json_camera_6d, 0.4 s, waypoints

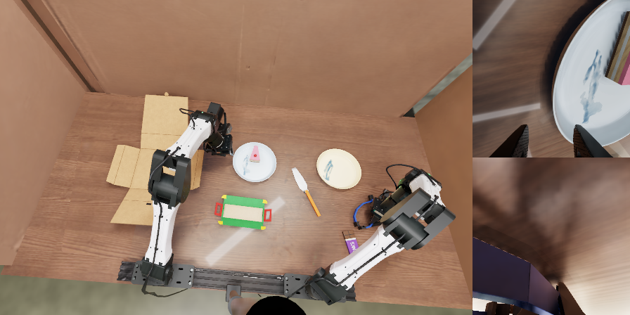R 517 251 911, -29 73 61, 80 54 -27, 7. L -33 -15 972, 40 44 80, 91 -7 -41, 30. Camera 932, 2 -44 -90
{"right": {"position": [0.517, 0.251, 0.911], "rotation": [0.532, -0.408, 0.742, 0.795, 0.541, -0.273], "gripper": 0.007}, "left": {"position": [-0.033, -0.015, 0.972], "rotation": [0.125, -0.894, 0.430, 0.908, -0.072, -0.413], "gripper": 0.030}}

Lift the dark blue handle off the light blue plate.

{"right": {"position": [0.515, 0.251, 0.913], "rotation": [0.536, -0.405, 0.741, 0.785, 0.561, -0.262], "gripper": 0.030}, "left": {"position": [-0.021, -0.007, 0.992], "rotation": [0.125, -0.891, 0.435, 0.905, -0.077, -0.418], "gripper": 0.030}}
